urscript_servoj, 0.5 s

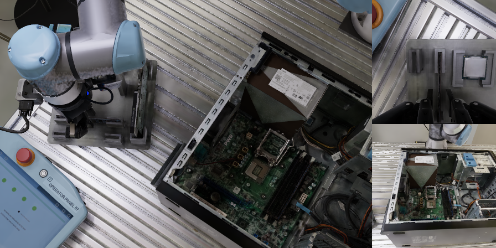R joints 40 -51 81 -116 -89 -168, 555 -437 35, -2 5 -100, -89 -45 0, 23. Camera 710 -107 951, -26 -16 -95, -51 86 0
servoj([0.7032, -0.8919, 1.4085, -2.0305, -1.5476, -2.9274])
rq_move(188)

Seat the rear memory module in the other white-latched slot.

servoj([0.7031, -0.8921, 1.4091, -2.0310, -1.5471, -2.9189])
rq_move(255)
